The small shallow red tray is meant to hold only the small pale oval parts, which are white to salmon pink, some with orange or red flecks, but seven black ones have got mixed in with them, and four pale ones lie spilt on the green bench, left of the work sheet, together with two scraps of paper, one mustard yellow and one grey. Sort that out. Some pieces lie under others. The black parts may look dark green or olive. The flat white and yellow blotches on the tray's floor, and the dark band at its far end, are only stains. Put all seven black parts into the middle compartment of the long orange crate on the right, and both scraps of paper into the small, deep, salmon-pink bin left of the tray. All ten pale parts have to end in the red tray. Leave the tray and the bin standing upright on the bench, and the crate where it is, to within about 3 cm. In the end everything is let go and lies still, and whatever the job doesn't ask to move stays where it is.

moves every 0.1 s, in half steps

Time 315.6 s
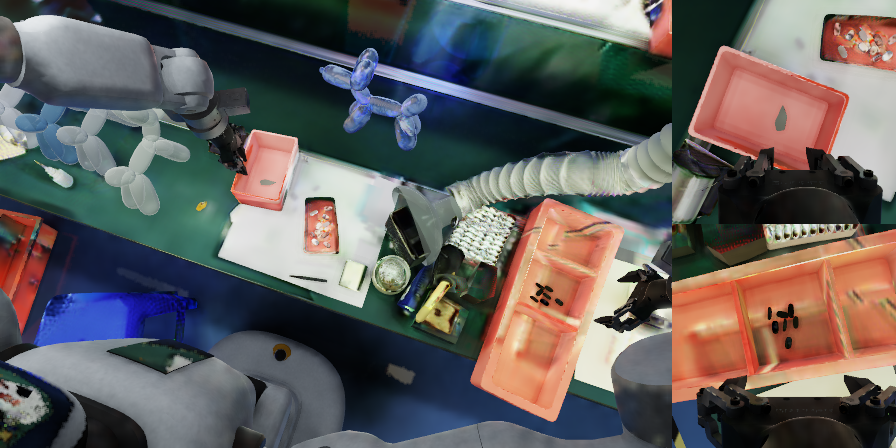C570 R634708279492599507563500578100e571592234 L443715358515599501516498401035e390570318

L404516470495452509500e485474481
L398514464495450511500e483472479
L393512461496450513500e483474479
L400510458496454513500e485476479
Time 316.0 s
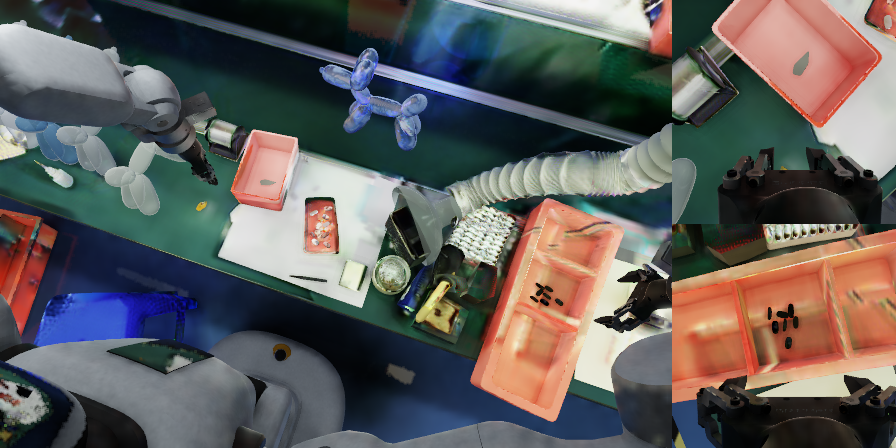C570 R634708279492599507563500578100e571592234 L423718352507600502551499414035e388565314

L410508457494460513500e489480482
L430504463495470511500e491486487
L455502475498482508500e492490491
L481502488499494502500e495496496
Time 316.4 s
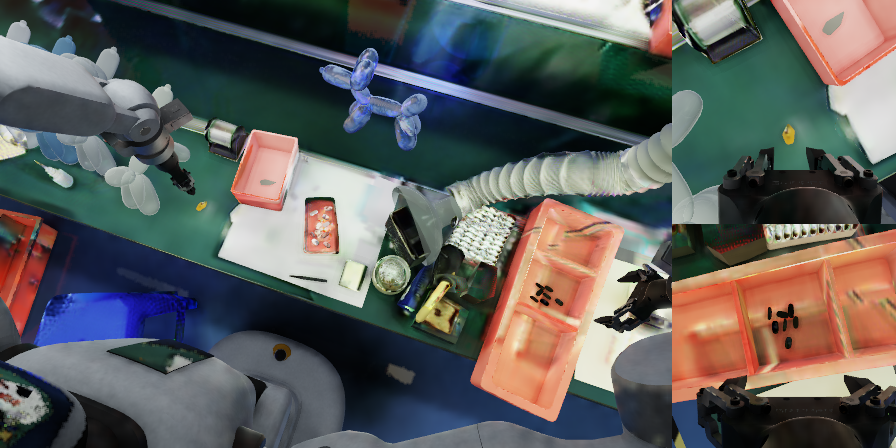C570 R634708279492599507563500578100e571592234 L412718346500600501566501425035e386562312

L493502494
hold
hold
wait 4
L500512500500500500494
